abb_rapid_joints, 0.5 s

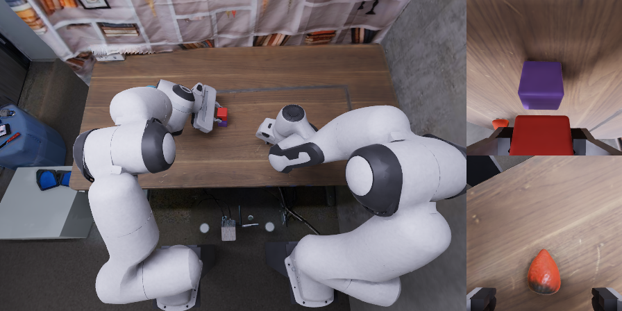R joints -24 20 30 -144 -28 160 -76, 444 -161 68, 0 1 -100, 47 88 0, 78. L joints 7 42 -13 -105 -58 124 1, 600 80 77, -8 -79 -60, 100 -10 0, 41. Camera 68 27 1041, 33 0 -94, -3 -100 -1
T_ROB_R: MoveAbsJ [-24.0,20.2,30.0,-144.2,-28.1,159.6,-76.1], vmax, fine, tool0;
T_ROB_R: g_MoveTo 78.0;
T_ROB_L: MoveAbsJ [7.1,41.6,-12.9,-104.9,-57.8,124.2,1.3], vmax, fine, tool0;
T_ROB_L: g_MoveTo 41.5;

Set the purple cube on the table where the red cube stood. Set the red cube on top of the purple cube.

T_ROB_R: MoveAbsJ [-24.1,19.7,30.1,-144.6,-27.9,159.5,-76.3], vmax, fine, tool0;
T_ROB_L: MoveAbsJ [7.1,43.8,-12.7,-103.1,-56.8,123.1,2.3], vmax, fine, tool0;
T_ROB_L: g_MoveTo 0.0;
